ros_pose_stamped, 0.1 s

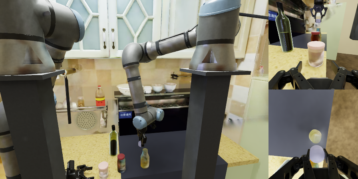R 393 -140 200, 0 0 -100, -99 -12 0, 43. L 338 210 51, 24 -95 -22, -97 -25 0, 87. Camera -435 53 815, 96 -16 -23, -16 -99 0
right_pose: {position: {x: 0.3932, y: -0.1397, z: 0.2005}, orientation: {x: 0.749, y: -0.663, z: 0.000, w: 0.001}}
right_gripper: {position: 0.0430}
left_pose: {position: {x: 0.3378, y: 0.2099, z: 0.0509}, orientation: {x: 0.617, y: -0.478, z: 0.494, w: 0.384}}
left_gripper: {position: 0.0869}

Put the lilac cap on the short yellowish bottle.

right_pose: {position: {x: 0.3974, y: -0.1726, z: 0.1598}, orientation: {x: 0.749, y: -0.663, z: 0.000, w: 0.003}}
right_gripper: {position: 0.0028}
left_pose: {position: {x: 0.3379, y: 0.2099, z: 0.0509}, orientation: {x: 0.617, y: -0.477, z: 0.494, w: 0.383}}
left_gripper: {position: 0.0876}
